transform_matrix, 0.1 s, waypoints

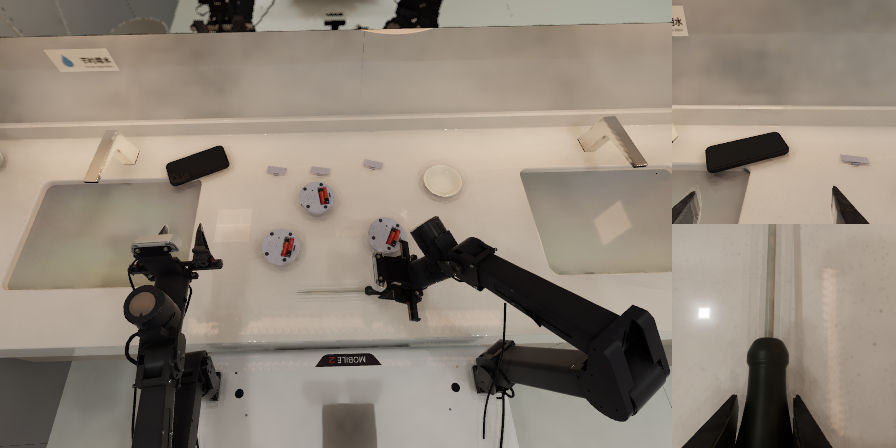R 177 -84 42, -3 62 -79, 100 0 -3, 26. L 258 316 187, 100 2 -3, 2 -100 4, 64. Camera -80 21 826, 48 -1 -88, -2 -100 -1
right matrix: 0.016 1.000 -0.026 0.177 0.787 0.004 0.617 -0.084 0.617 -0.031 -0.786 0.042; gripper: 0.026
left matrix: 0.031 0.022 0.999 0.258 0.041 -0.999 0.021 0.316 0.999 0.041 -0.032 0.187; gripper: 0.064

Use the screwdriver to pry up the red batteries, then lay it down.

right matrix: 0.002 0.999 -0.034 0.179 0.785 0.019 0.619 -0.084 0.619 -0.028 -0.785 0.020; gripper: 0.000
left matrix: 0.018 0.002 1.000 0.258 0.043 -0.999 0.001 0.311 0.999 0.043 -0.018 0.191
